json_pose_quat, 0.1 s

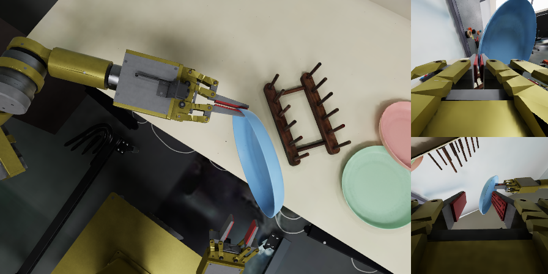R 443 -179 52, 78 17 61, -37 91 21, 47. L 598 -42 237, 37 -92 -14, -92 -34 -19, 4. Camera 444 -81 717, 17 12 -98, 57 -82 0
{"right": {"position": [0.443, -0.179, 0.052], "rotation": [0.870, 0.012, 0.443, 0.216], "gripper": 0.047}, "left": {"position": [0.598, -0.042, 0.237], "rotation": [0.310, 0.583, -0.482, 0.576], "gripper": 0.004}}

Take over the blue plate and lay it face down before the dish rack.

{"right": {"position": [0.445, -0.171, 0.084], "rotation": [0.860, 0.093, 0.410, 0.290]}, "left": {"position": [0.595, -0.048, 0.239], "rotation": [0.308, 0.572, -0.492, 0.580], "gripper": 0.000}}
